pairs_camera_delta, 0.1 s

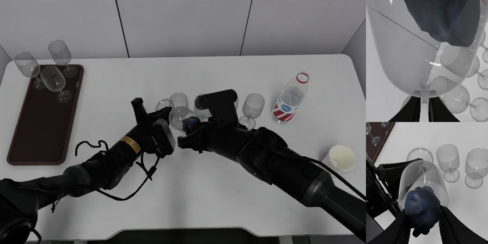R 28 15 679, -43 -15 89, 90 -16 41, 27. L -38 -22 778, 56 -57 60, 32 82 47, 7. Camera 866, 0 -47 -88

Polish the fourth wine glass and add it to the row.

R: position x=+0 y=+0 z=+1 rotation rx=+15.5 ry=+5.8 rz=-31.9 grip=-27 | L: position x=+0 y=+1 z=+0 rotation rx=+0.2 ry=-0.1 rz=-0.5 grip=-7
